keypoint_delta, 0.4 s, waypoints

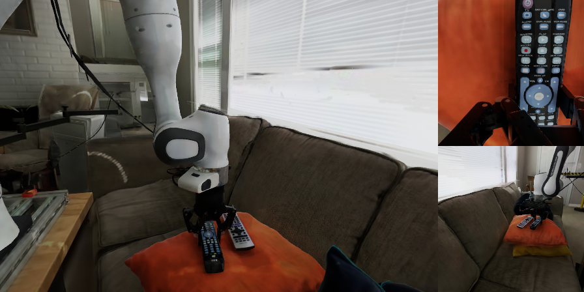R -20 415 536, -2 100 -4, 98 3 19, 49. Camera 622, 0 27 96, 100 -2 0

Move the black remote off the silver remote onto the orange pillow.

R500499500480500496522501505
